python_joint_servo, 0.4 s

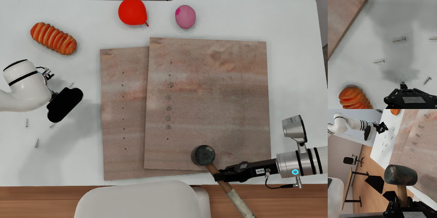R joints 12 78 40 53 -37 80 -67, 147 -172 121, -14 89 -44, 32 -39 -87, 24. L joints -51 -89 156 63 130 57 -108, 417 313 23, 29 26 -92, -72 70 -3, 1. Camera 144 -11 881, 22 -3 -98, -2 -100 3
right.servo_j([0.217, 1.353, 0.704, 0.921, -0.642, 1.397, -1.166])
right.gripper.move(0.024)
left.servo_j([-0.883, -1.547, 2.730, 1.097, 2.271, 0.988, -1.878])
left.gripper.move(0.001)

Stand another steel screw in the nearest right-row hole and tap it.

right.gripper.move(0.000)
left.servo_j([-0.674, -1.255, 2.579, 1.354, 1.951, 0.734, -1.620])
left.gripper.move(0.000)
